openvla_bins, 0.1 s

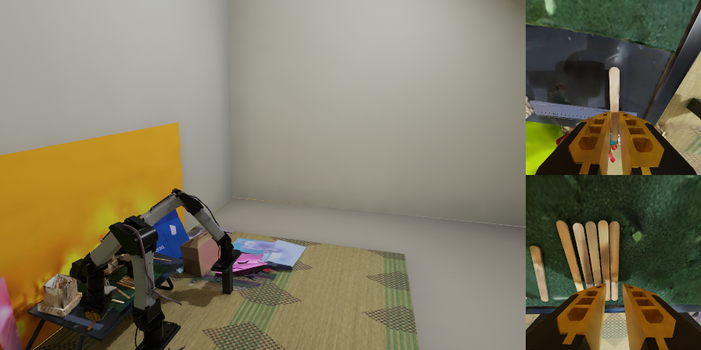R -550 453 1554, -10 94 33, 30 -29 91, 20. L -619 530 1306, -13 94 33, 98 17 -8, 8. Camera 855, 0 -97 -25

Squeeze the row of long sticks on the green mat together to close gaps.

134 122 134 131 127 123 53 135 121 123 126 127 122 13
